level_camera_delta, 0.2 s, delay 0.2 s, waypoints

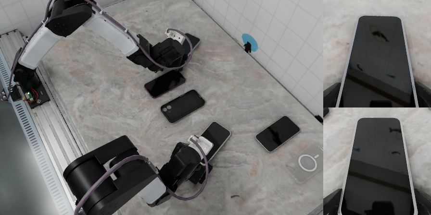R 120 819 341, 53 56 64, 77 0 -64, 75. L 65 819 759, 46 53 71, 84 -2 -54, 76. Camera 832, 0 85 53, 100 0 0

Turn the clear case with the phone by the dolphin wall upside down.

R498508498497499502494 L494511495496503505497
